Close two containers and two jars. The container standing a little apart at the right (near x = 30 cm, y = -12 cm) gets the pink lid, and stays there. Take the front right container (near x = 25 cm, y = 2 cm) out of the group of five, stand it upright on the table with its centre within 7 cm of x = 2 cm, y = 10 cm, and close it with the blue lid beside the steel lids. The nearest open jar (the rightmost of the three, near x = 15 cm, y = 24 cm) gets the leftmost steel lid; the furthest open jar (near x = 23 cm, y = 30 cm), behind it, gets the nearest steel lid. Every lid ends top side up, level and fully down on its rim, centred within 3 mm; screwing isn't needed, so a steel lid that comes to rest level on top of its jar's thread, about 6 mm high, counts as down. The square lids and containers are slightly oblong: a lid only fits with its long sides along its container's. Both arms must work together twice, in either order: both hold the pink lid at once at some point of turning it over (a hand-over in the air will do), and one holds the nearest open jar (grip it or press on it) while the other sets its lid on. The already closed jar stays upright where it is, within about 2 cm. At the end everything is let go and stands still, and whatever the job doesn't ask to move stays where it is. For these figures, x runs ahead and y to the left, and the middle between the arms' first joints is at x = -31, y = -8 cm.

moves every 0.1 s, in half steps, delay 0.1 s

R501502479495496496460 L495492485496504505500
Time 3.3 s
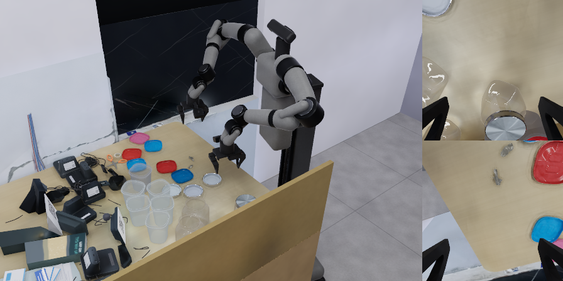C534 R479778692496600501405496469089e514691760 L518782606503600502593497536090e585692572

R505502457488492493460 L490486469493506508500
R510504416477482487460 L478468439487510517500
R512508392470476483470 L472458419483514522500
R515512378467474479485e461538462 L465446400479518528500e552434521
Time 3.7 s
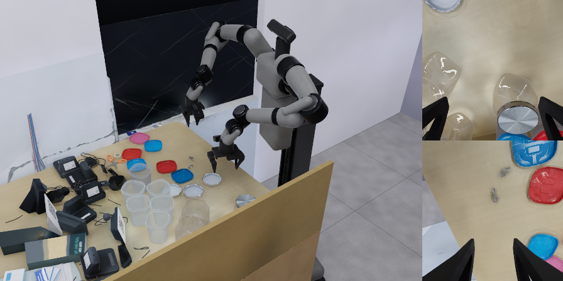C534 R480778679504599487408498460028e511695757 L514776598493600496596508527090e589686573

R520512377468476477500e460542458 L461442392478518530500e552438526
R510502391471480485500 L464440389478516530500
R513500407474482488500 L463442397479516528500
R513504441483486489500 L477460419483512522500
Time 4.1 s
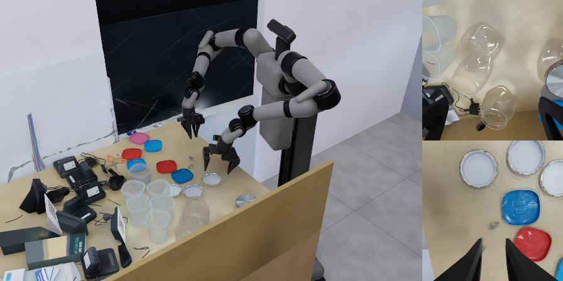C534 R482780658518594470415500447023e505702751 L505764580470594486595531509090e598677577

R510504461488492491500 L483468432486508516500
R506500479495496496500 L489480453490506511500
R504500489 L494486466493504508500
R504500495 L499494478
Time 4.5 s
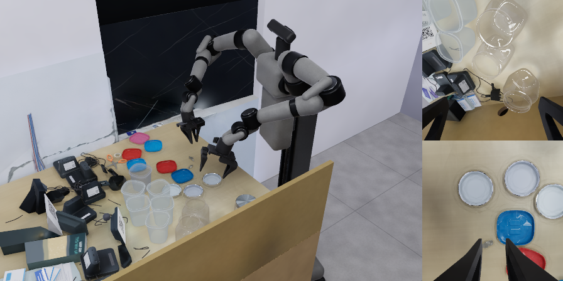C534 R483780653522592467417500445023e503706748 L502760572461590482592540502090e601675578

L502498484
R503500497 L504500489
R503500497 L504500489
L504500489
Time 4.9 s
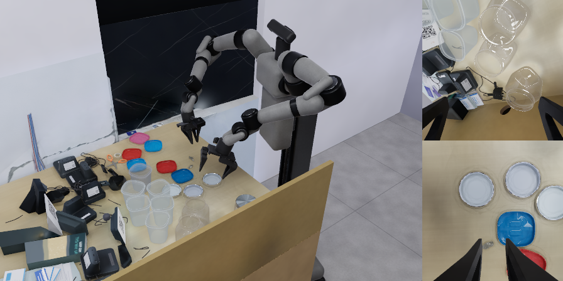C534 R484781653523591467417501445023e503706748 L502759570461590481592540502090e601675578

L503502492
L501502496
hold
hold
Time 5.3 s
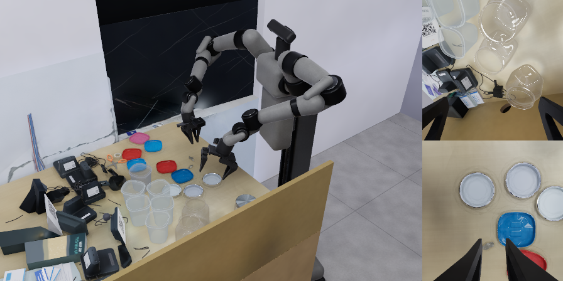C534 R484780653523591467417501444023e502707747 L502759570461590481591541502090e602675578

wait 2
R505516491505504504500
R511532481512508507500
R525562462525516513500
R535586451534522517500
R539590440535522519500
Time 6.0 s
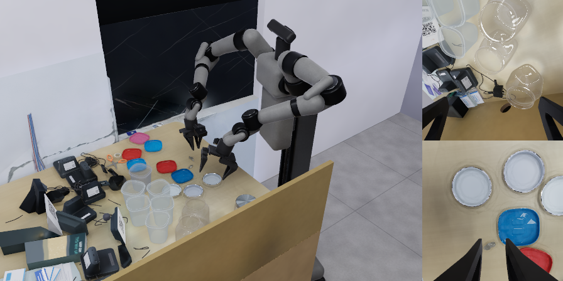C534 R486792649512598481411502455023e499714735 L502759569460590481591541502090e602675578

R539590435535520519500
R532584454525512513500
R525572467512506507500
R505552491507504505500
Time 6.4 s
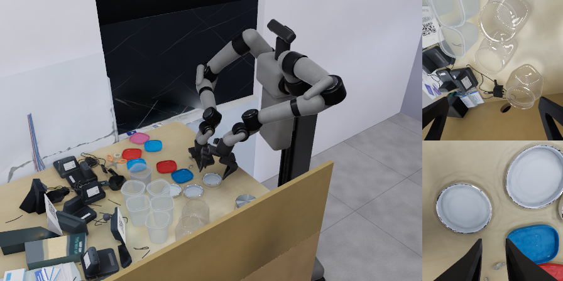C534 R492809638501600498406501465023e498727714 L502759569460590481591541502090e602675578

R500540504505502504500
R502520507
R500508504
R499504504
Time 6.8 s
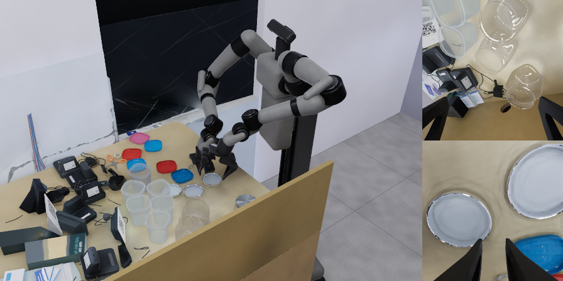C534 R492813639500600499406500466023e499730712 L502759569460590481591541502090e602675578

R499502504
R499502504
R499502504
hold
hold
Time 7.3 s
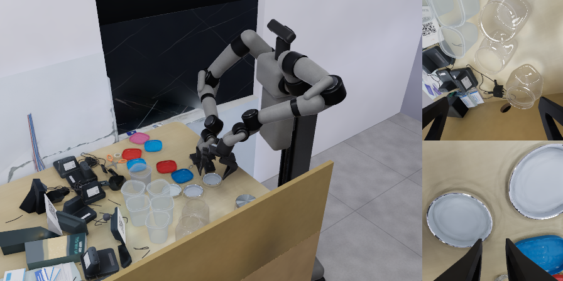C534 R492813639500600500406500465023e499731711 L502759569460590481591541502090e602675578

hold
R499522502
R499542502
R506552500
R510548497
R508534495
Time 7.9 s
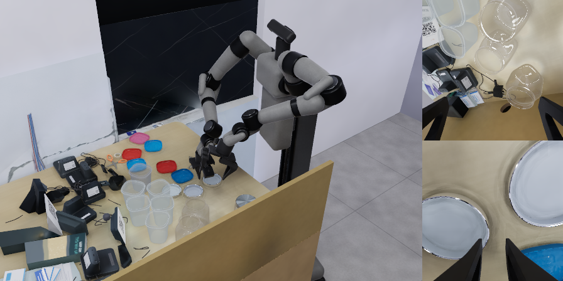C534 R491822640499600500406499466023e501734711 L502759569460590481591541502090e602675578

R506524496
R504512495501500498476
R502504494501500498476
R504498495498500499490
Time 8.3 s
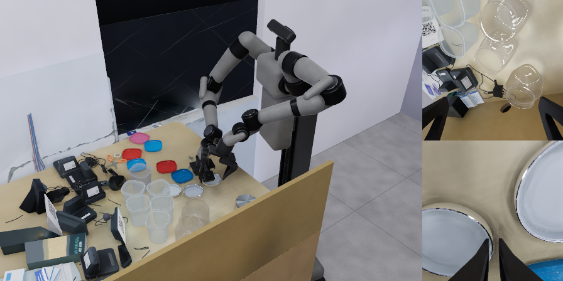C534 R491825639499600501406500466003e502736710 L502759569460590481591541502090e602675578

R503498497
hold
hold
hold
hold
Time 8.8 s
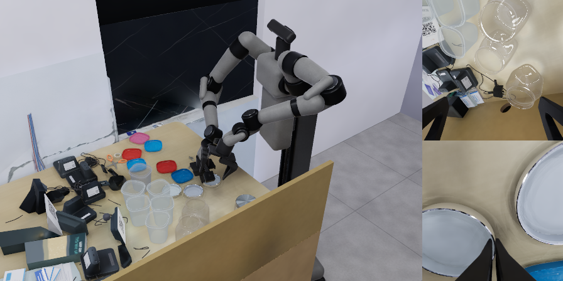C534 R492825639500600500406500466003e502737710 L502759569460590481591541502090e602675578

hold
hold
R500486500
R500472500
R498460499
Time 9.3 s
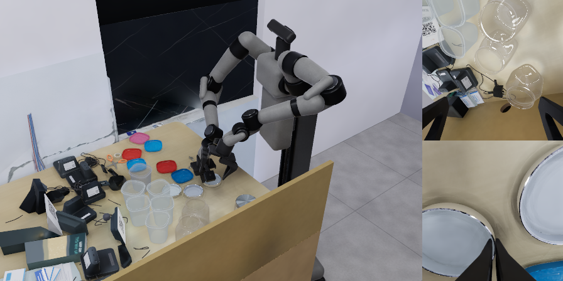C534 R493823639499600499406499465003e502736710 L502759569460590481591541502090e602675578

R495452502
R497462503
R497474503
R500490506
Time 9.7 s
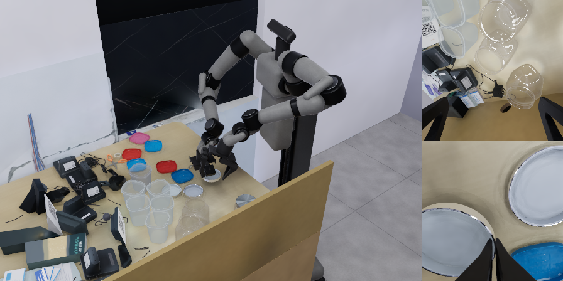C534 R492816638499600499406499465003e500732711 L502759569460590481591541502090e602675578

R500496504
R500498504
R500498504
hold
hold
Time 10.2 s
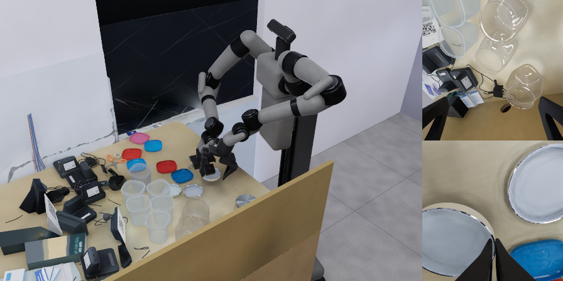C534 R492816639499600499406499466003e500732711 L502759569460590481591541502090e602675578

hold
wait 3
R496490492494502493497 L495502509511504504500
R490480486486504486497 L489502517521506508500
R478464473471508474497 L481502529538510514500
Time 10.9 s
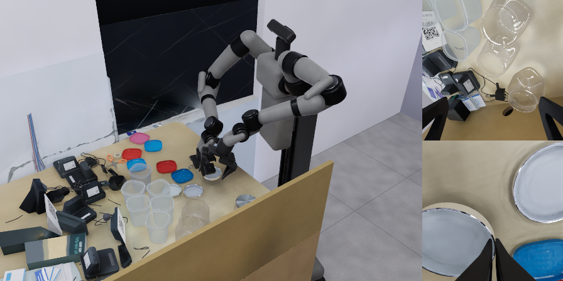C534 R491812637507599493406504467003e499732715 L500759572456589492589545502090e601675578

R471454468462512465497 L478508543551516517500
R471452468456514458497 L474510546559518520500
R475452469455514456497 L471512551562520523500
R476450466453514455497 L468512558564522524500
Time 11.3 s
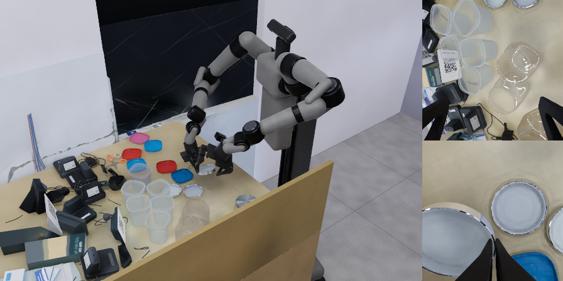C534 R485802629529589464406520472003e500733723 L495759580446579528584554508090e598679576

R475448463453514455497 L468514563564522522500
R475450463453514453497 L469512561564522522500
R473454464453516453497 L468512563564522522500
R473450458451516454497 L468514565563520519500
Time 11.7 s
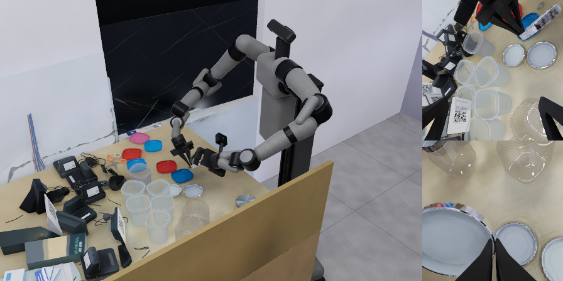C534 R479789622548558434413539471003e503740725 L489760590443548567576561522090e588694571

R478442451449512453497 L466516569563522519500
R477444453453512455497 L462514573549518516500
R476444455454514457497 L461516577534512511500
R480452461460512464497 L471508562519508505500
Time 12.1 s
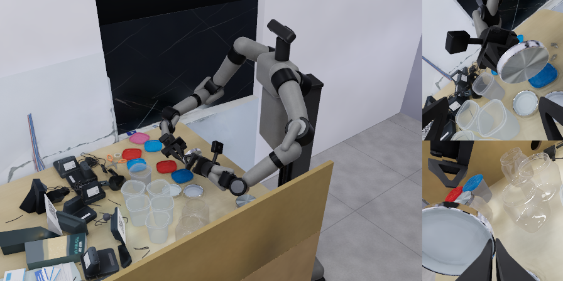C534 R473776613553516417424554463003e506747719 L484764603449517584574559533090e578713571

R485464467468508471497 L473496537509502505500
R489476477477506481497 L486496510
R491480484483506487497 L492498504
R495492492492504493497 L494498504
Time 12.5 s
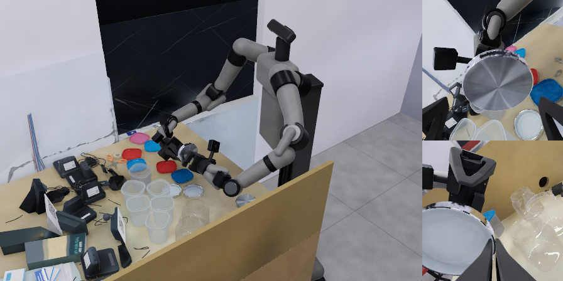C534 R471770609550495414431558457003e508750714 L481763607449512585573559535090e575717572

R497500497 L494500504
L495500502
L497498503
hold
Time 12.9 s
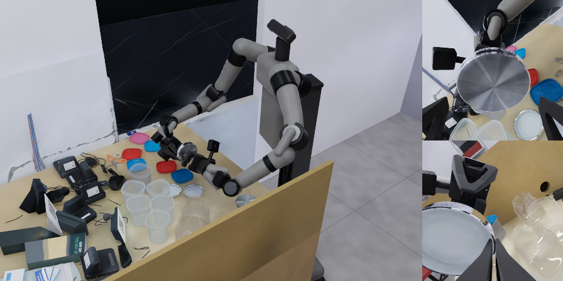C534 R471770609550494413431558457003e508751713 L480764607449513585573559535090e575717572

hold
hold
hold
hold
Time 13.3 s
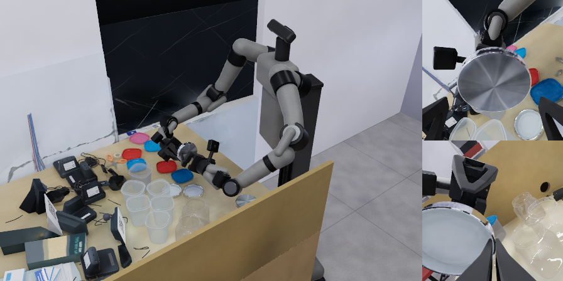C534 R471770608549493413432559457003e508751713 L480764607449513585573559535090e574718573

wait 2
L495502509506504502500
L489504517511506504500
L488500527511506506500
L493506531508504503500
L491502524
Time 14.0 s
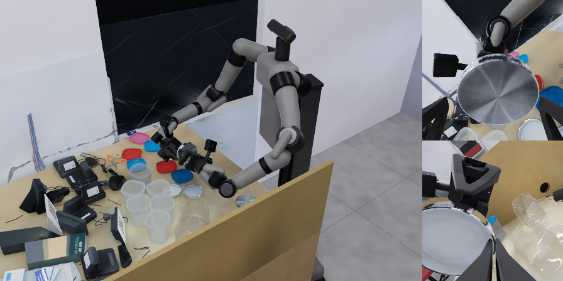C534 R471770608549493413432559457003e508751713 L477763612451507587572559536090e572722574

L491500518
L494502515500502500485
L497502509500502500485
L498500506503500499492
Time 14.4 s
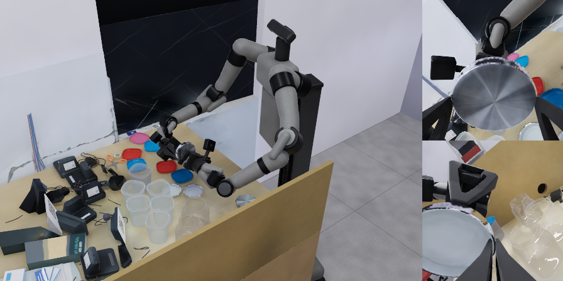C534 R469771609548493412431559458003e508751713 L476763612450506587571560536074e571723575

L504502508
L504504506
L504504506
L504502506
L504504506
L502502505
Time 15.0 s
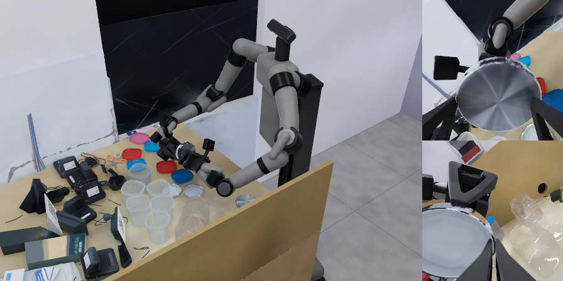C534 R469771609548493413431559458003e508751713 L476763612450506587571560537074e571723575

L502502505
L502502505
L500502504
L501502503
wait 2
L501500503500502500516
L501500503500502500516
L501502503499500502510
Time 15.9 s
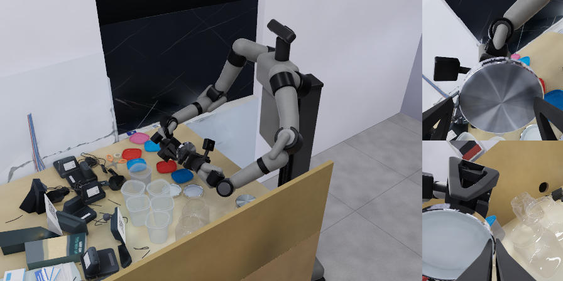C534 R471771609549493413432559457003e509751713 L476763613451506587572559536088e571723575

R496498500
R496498500
R496498500
hold
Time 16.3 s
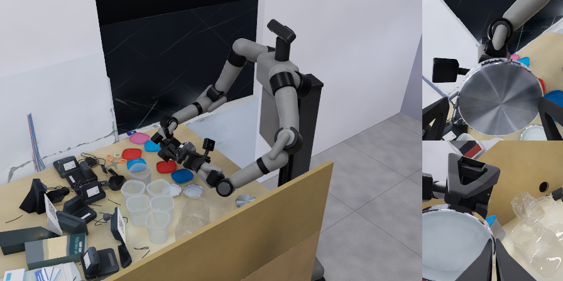C534 R471771609549493413432559457003e509751713 L476763613451506587572560536089e571723575

hold
hold
L509498482
L517496466
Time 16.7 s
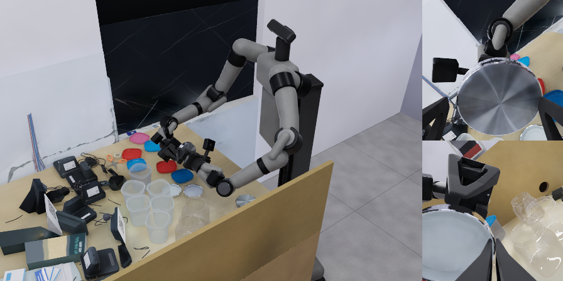C534 R471771609549493413432559457003e509751713 L477764614452506587572560536089e571723575

L525492443
R498506506 L529490428
R498508506 L522492436
R499506504 L510490455
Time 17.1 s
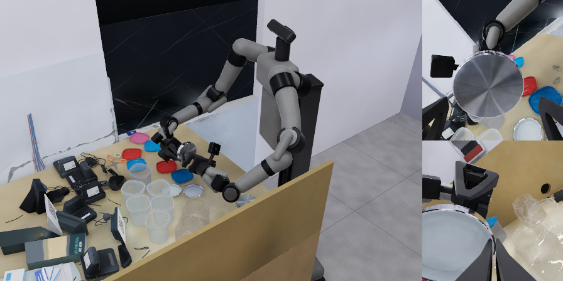C534 R471770608549492413432559456003e508751713 L483764605453506588573559535090e573722574

R499506504 L492488486
R499504504 L479490509
R499504504 L475492516
L476490519
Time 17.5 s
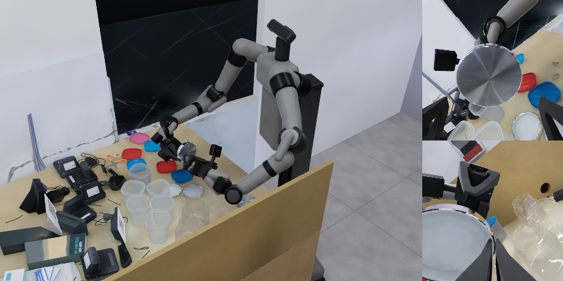C534 R471771608549492413432559456003e508751713 L482765607452506587572559535090e573722574

L483490506
L491492497
L493492491
L493492491
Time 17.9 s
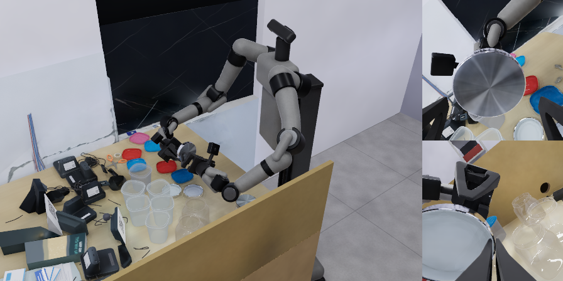C534 R471771608549492413432559457003e508751713 L481765609452506588572559536090e573723574

L493492491
L493492491
L495492492
L496496492
L498498495
hold
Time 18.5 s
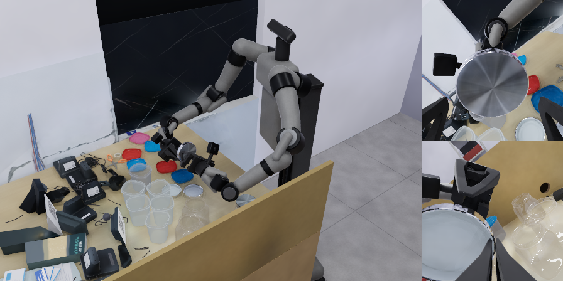C534 R471771608549492413432559457003e508751713 L479764608450506586571559537090e574721574

hold
L497498503496492499500
L494500511494482498500
L494502521492486497500
L491506524494490498500
L489504524
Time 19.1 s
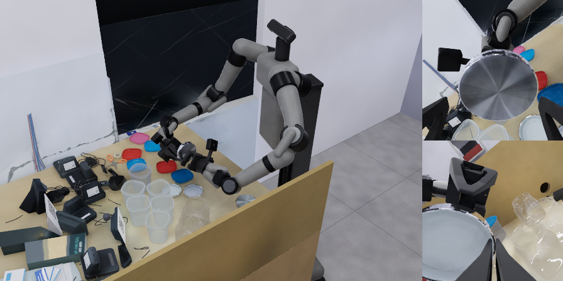C534 R471771608549492413432559457003e508751713 L477764611442510581568560542090e575719573

L489502524
L493504512500500500485
L496500511500502500485
R501498496 L499498508502502501492
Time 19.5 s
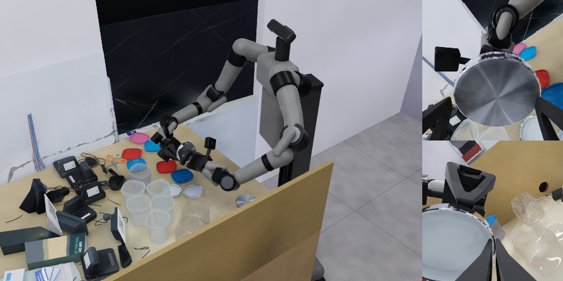C534 R470771609549493413432559457003e508751713 L476765612441510580568560542074e575719573

R501498496 L499498508
R501496496 L501500509
R501496496 L501500509
L501500509
L502498507
L500498506
L500498506
L502498507
L502498505
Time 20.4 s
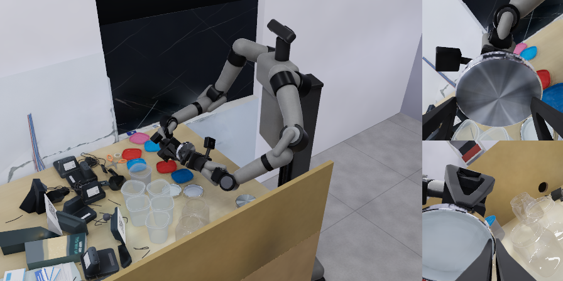C534 R470771609548493413432559457003e508751713 L475765612441510580568560542074e575719573

L502498505
L502498505
L502498505
L502498505
L502500505
L502500505
L502498505
L502498505
L502498505
L502498505
L502500505
L502500505500500500517
L502498505500500500517
L502500505500500500510
L504504501
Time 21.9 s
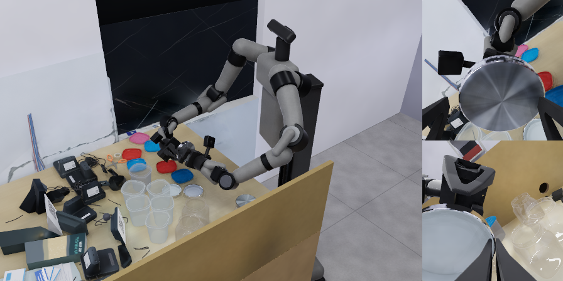C534 R470771609549492413432559457003e508751713 L475763613441510580568560542089e575719573

L504506501
L504506501
L502504501
L502504501
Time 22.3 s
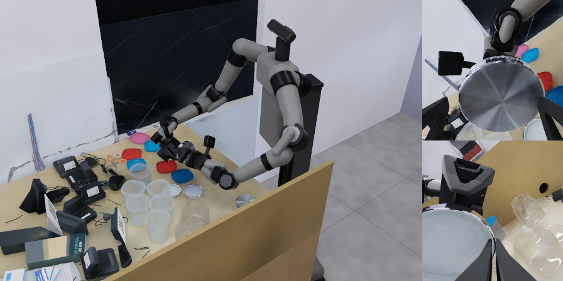C534 R470771609549492413432559457003e508751713 L475763613441509580568560542089e575718573

L512502485
L524500470
L533494446
R499504504 L535490428
R499504504 L524490436
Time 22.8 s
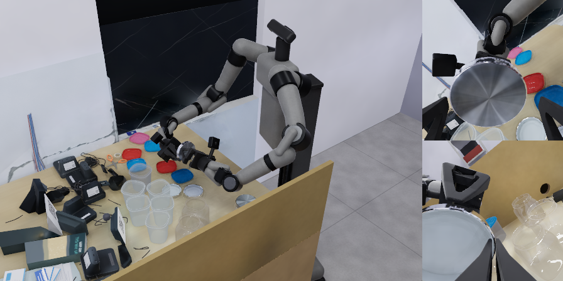C534 R471770608549492413432559456003e508751713 L482763610444509583570560540090e577717572

R498504506 L512492449497494501500
R499502504 L492492482
R499502504 L476494502
L469494508
